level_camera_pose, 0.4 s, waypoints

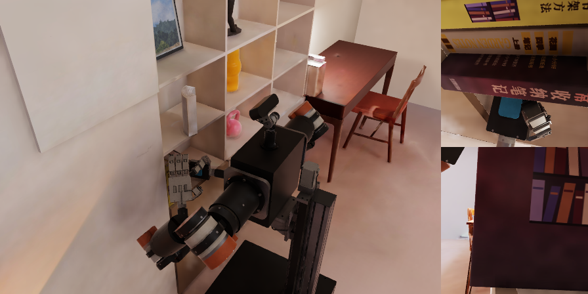R -192 1287 1612, -36 0 -93, 80 -52 -31, 141, tips -102 -33 150, -164 -201 127, -134 -218 125, -105 -236 123. L -148 1218 1482, 2 67 74, -60 -59 54, 145, tips -104 35 147, -156 204 127, -128 223 125, -100 244 121. Base. Head 0 35. Camera 1396, 0 56 83, 100 0 0
R452822653464500407580448469141t500500500i500500500m500500500r500500500 L463805621502567574440441554145t500500500i500500500m500500500r500500500 B500500500 E500500

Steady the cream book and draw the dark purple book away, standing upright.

R455822649464500407580448469141 Lt499500500r500499500 E500499
